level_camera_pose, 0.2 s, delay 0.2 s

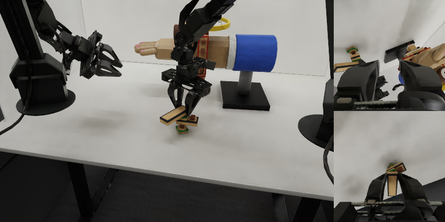R 48 395 671, -1 100 2, 73 2 -69, 31. L -149 299 741, 70 64 31, 0 -44 90, 29. Camera 476, 0 52 86, 100 0 0
R512599418499600502573502431031 L463575435570564531500456590029

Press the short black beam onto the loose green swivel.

R512600417499600501573502431000 L463575435570564531500456590030
